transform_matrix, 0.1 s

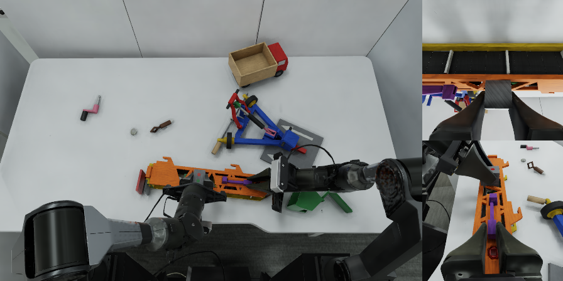R 219 -94 72, 9 86 -50, 99 -10 0, 11. L 228 46 76, 71 -8 -70, 11 99 0, 30. Camera 2 -3 847, 40 2 -92, 1 -100 -2
right matrix: 0.052 0.995 0.090 0.219 0.495 -0.104 0.863 -0.094 0.867 0.000 -0.498 0.072; gripper: 0.011
left matrix: -0.692 0.112 0.713 0.228 0.078 0.994 -0.080 0.046 -0.717 0.000 -0.697 0.076; gripper: 0.030

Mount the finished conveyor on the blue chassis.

right matrix: 0.057 0.994 0.093 0.226 0.491 -0.109 0.864 -0.091 0.869 -0.004 -0.494 0.074; gripper: 0.000
left gripper: 0.000
